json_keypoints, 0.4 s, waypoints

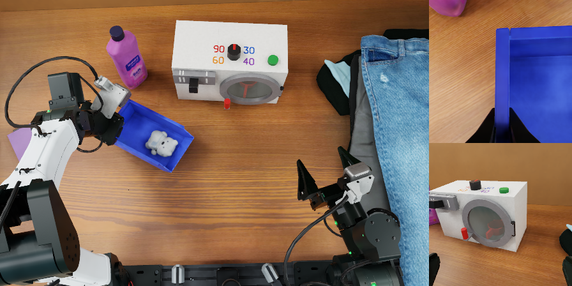R 232 -190 195, 95 30 -6, 30 -95 -10, 91. L 370 259 75, 40 -26 -88, -52 -85 1, 8. Camera 28 28 894, 33 -1 -95, -2 -100 0
{"right": {"points": [117.7, -226.3, 202.7, 215.3, -137.1, 200.9, 248.3, -242.7, 190.1]}, "left": {"points": [321.6, 289.9, 180.7, 362.7, 246.8, 75.5, 377.3, 270.8, 75.2]}}

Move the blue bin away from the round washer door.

{"right": {"points": [136.2, -205.1, 199.3, 235.3, -121.9, 189.3, 264.1, -216.2, 180.5]}, "left": {"points": [321.3, 289.9, 156.9, 365.0, 250.7, 51.7, 375.4, 267.8, 51.5]}}
